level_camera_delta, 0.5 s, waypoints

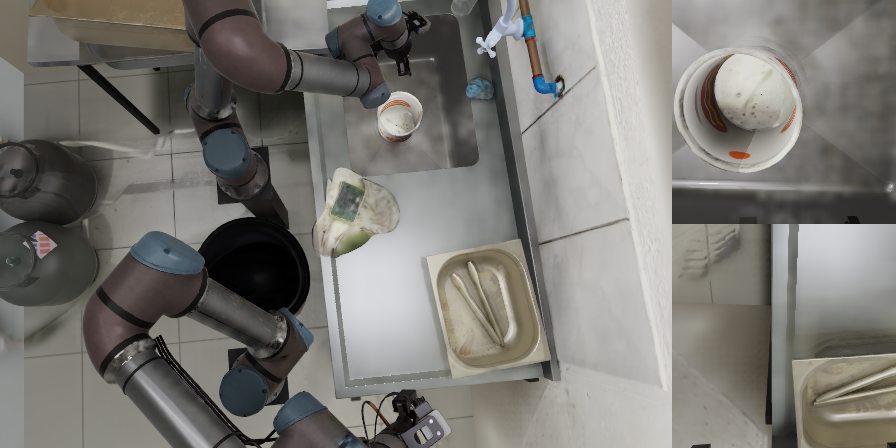R 166 933 -245, 47 88 6, -10 -2 99, 87. L 207 1278 668, 32 95 3, -9 0 100, 47. Camera 1343, 0 99 15, 100 0 0

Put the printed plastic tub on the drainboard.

L504621509495499537498
